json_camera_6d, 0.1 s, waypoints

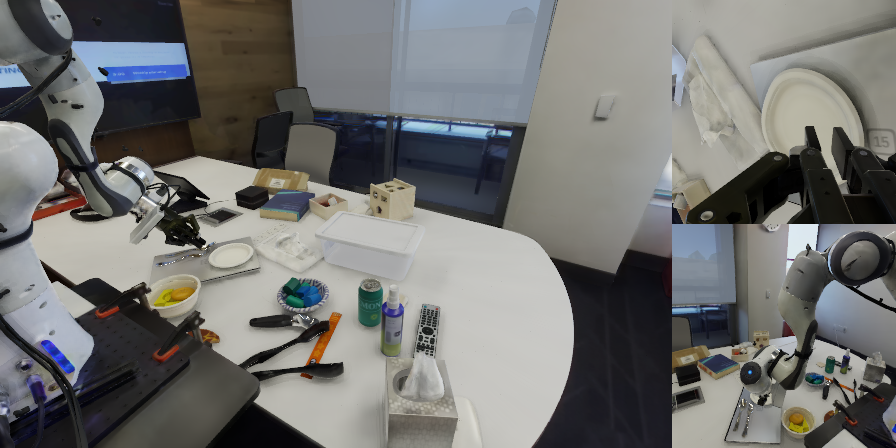R -443 62 1066, 67 60 45, -74 62 27, 17. Camera 649, -2 -89 -46
{"arm": {"position": [-0.443, 0.062, 1.066], "rotation": [0.113, 0.511, -0.852, -0.737, 0.618, 0.273], "gripper": 0.017}}

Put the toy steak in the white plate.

{"arm": {"position": [-0.423, 0.099, 0.994], "rotation": [-0.252, 0.518, -0.818, -0.913, 0.153, 0.378], "gripper": 0.017}}
